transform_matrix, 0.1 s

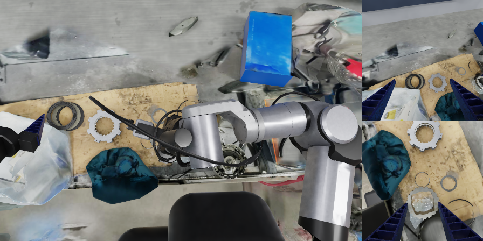R 309 77 121, 17 39 -90, 96 -28 6, 58. L 337 369 335, 78 -21 -59, -25 -97 2, 103. Camera 142 31 941, 26 -1 -97, -4 -100 0
right matrix: 0.233 0.958 0.168 0.309 0.876 -0.282 0.392 0.077 0.423 0.056 -0.905 0.121; gripper: 0.058
left matrix: 0.571 -0.250 0.782 0.337 -0.131 -0.968 -0.214 0.369 0.811 0.020 -0.585 0.335; gripper: 0.103

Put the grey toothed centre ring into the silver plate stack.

right matrix: 0.257 0.946 0.198 0.328 0.860 -0.317 0.401 0.138 0.442 0.067 -0.895 0.120; gripper: 0.045
left matrix: 0.568 -0.252 0.783 0.337 -0.130 -0.967 -0.217 0.369 0.812 0.021 -0.583 0.336
